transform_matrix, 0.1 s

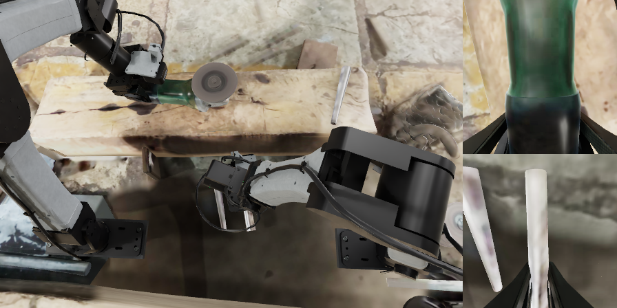R 111 -11 48, 3 7 -100, 19 -98 -6, 18. L 349 230 183, -7 -40 -91, -99 15 1, 58. Camera 14 9 787, 28 3 -96, 4 -100 -2
right matrix: 0.980 0.194 0.033 0.111 0.192 -0.979 0.065 -0.011 0.045 -0.058 -0.997 0.048; gripper: 0.018
left matrix: -0.128 -0.989 -0.070 0.349 -0.905 0.146 -0.399 0.230 0.405 0.012 -0.914 0.183; gripper: 0.058

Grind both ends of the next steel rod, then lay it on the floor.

right matrix: 0.978 0.204 0.052 0.113 0.203 -0.979 0.024 -0.022 0.056 -0.013 -0.998 0.034; gripper: 0.000
left matrix: -0.128 -0.989 -0.070 0.349 -0.905 0.145 -0.399 0.230 0.405 0.012 -0.914 0.183; gripper: 0.017
